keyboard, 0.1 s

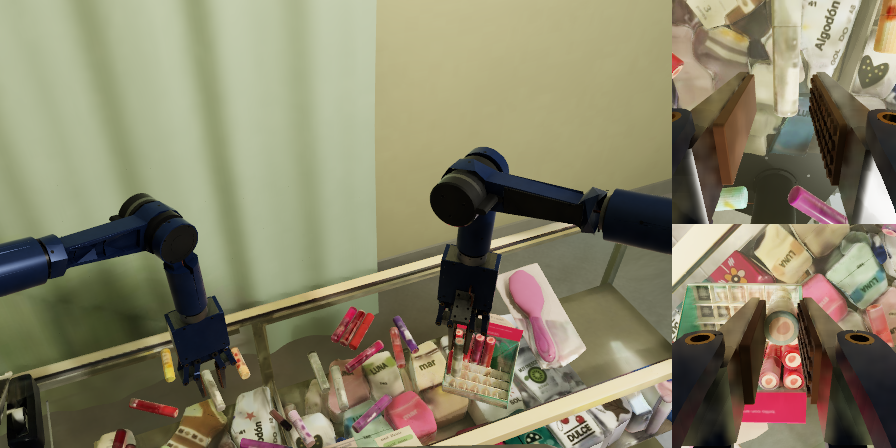R 188 801 638, 1 100 -6, -94 3 33, 16. L -227 884 621, 0 100 0, 88 0 47, 27. Camera 936, -1 65 76, 100 2 0

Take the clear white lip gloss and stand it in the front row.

R> x7
